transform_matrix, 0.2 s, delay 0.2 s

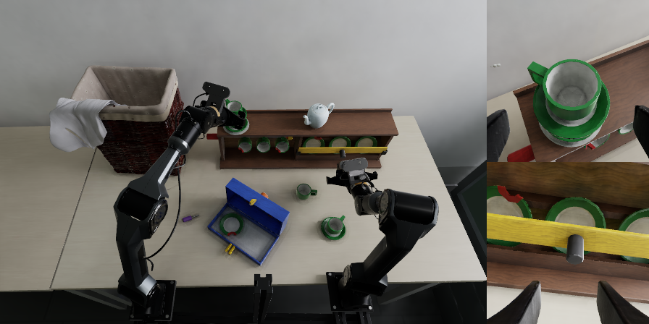R 392 -356 111, 90 -4 -44, 1 -99 11, 42. L 501 50 299, 70 -34 -63, -43 -90 1, 97. Camera -158 4 998, 55 0 -83, -3 -100 -3
right matrix: 0.438 0.006 0.899 0.392 0.102 -0.994 -0.043 -0.356 0.893 0.111 -0.436 0.111; gripper: 0.042
left matrix: 0.572 -0.428 0.700 0.501 -0.265 -0.904 -0.336 0.050 0.776 0.007 -0.631 0.299; gripper: 0.097

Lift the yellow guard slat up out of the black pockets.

right matrix: 0.343 -0.048 0.938 0.403 -0.015 -0.999 -0.046 -0.362 0.939 0.001 -0.344 0.110
left matrix: 0.572 -0.429 0.700 0.501 -0.268 -0.903 -0.335 0.050 0.776 0.004 -0.631 0.298
